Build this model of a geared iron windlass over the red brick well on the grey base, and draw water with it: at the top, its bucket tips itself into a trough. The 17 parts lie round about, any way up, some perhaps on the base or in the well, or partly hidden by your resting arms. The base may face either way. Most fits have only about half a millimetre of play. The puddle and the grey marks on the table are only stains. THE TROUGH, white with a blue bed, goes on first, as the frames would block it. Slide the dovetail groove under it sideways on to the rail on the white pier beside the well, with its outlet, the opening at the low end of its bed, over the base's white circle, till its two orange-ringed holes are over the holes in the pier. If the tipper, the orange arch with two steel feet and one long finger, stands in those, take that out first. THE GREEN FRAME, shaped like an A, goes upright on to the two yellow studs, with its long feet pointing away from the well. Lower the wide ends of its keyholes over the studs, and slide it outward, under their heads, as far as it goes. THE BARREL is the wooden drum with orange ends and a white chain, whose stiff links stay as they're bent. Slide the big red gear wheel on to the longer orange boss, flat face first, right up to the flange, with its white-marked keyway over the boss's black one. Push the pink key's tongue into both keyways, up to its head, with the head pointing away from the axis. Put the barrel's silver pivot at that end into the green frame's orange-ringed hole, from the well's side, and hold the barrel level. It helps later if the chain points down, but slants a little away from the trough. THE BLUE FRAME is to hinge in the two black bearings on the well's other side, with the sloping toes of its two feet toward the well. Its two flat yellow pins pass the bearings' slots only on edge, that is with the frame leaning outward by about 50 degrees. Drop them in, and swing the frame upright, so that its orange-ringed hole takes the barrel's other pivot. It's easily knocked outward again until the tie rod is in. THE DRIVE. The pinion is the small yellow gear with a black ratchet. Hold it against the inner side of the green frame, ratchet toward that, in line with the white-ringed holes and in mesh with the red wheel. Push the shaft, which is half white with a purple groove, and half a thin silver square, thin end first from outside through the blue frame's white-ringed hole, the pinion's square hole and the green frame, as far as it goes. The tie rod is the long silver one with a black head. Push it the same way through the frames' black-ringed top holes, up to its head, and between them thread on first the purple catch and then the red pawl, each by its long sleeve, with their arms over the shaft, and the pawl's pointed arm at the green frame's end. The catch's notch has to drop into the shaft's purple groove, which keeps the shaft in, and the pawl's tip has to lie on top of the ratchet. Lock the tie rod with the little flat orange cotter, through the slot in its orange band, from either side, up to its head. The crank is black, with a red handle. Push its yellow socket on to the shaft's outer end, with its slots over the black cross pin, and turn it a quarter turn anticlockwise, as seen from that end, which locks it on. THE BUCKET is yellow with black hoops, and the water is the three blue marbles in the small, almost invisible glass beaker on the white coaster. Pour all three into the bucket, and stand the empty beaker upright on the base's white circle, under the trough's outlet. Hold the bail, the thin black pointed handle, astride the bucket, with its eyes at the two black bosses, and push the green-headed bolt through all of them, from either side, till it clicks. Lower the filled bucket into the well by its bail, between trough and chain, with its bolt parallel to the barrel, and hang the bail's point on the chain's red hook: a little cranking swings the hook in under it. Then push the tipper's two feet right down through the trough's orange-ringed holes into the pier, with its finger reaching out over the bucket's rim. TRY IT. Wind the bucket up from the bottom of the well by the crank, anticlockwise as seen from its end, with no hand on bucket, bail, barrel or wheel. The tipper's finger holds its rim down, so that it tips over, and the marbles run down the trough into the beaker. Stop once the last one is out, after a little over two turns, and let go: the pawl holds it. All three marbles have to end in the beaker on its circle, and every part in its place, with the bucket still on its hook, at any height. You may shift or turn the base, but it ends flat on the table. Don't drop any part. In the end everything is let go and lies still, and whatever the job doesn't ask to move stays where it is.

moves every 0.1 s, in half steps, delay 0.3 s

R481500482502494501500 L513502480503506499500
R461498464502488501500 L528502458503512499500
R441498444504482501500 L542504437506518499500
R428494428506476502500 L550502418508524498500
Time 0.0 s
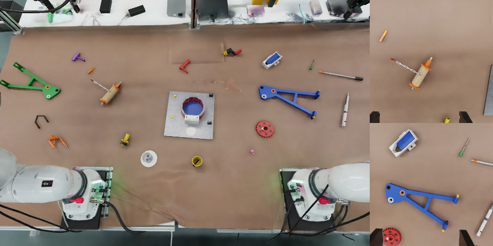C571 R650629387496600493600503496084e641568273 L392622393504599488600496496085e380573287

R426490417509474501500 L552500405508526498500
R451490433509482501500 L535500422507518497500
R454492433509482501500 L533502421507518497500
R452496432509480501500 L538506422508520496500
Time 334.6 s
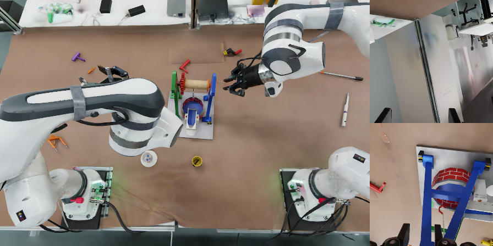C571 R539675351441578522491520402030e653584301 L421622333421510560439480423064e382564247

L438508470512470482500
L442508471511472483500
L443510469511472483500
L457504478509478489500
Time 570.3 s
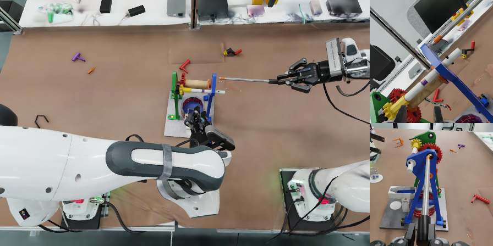C571 R585653343415552510508494600016e655571226 L511658315502530595571566477031e410571256

R496512509
R496512509
R496512509
R497512508
R497512508
R499508509
R499504509
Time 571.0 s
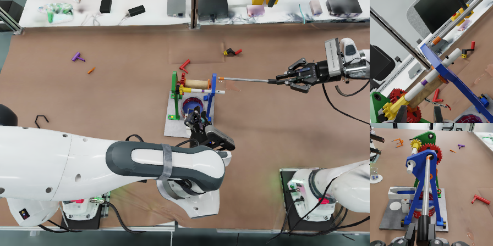C571 R584653343415552510508494600016e655570226 L511658315502530595571566477031e410571256

R500500507
R500500507
R500500507
R500500507
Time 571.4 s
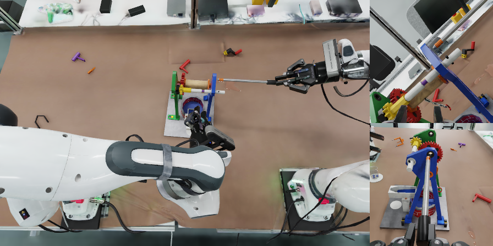C571 R584654343415552509508495600016e655570227 L511658315502530595571566477031e410571256

R500500507
R500500507
R500500507
R500498507
R500498507
R499498504
hold
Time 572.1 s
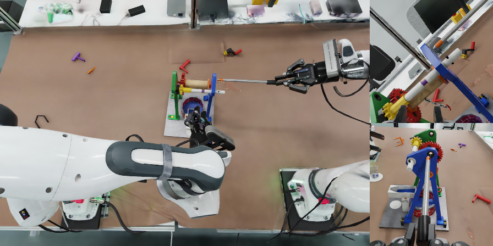C571 R584654343415552509507494600016e655570228 L511658315502530595571566477031e410571256

hold
hold
hold
hold
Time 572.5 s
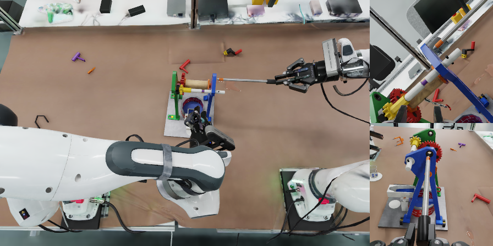C571 R584654344415552510507494600016e655570228 L511658315502530595571566477031e410571256

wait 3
R500498500
R500496500
R500494500
R498494499
R498494499
R498494499
R499492497
R499492497
R499494497
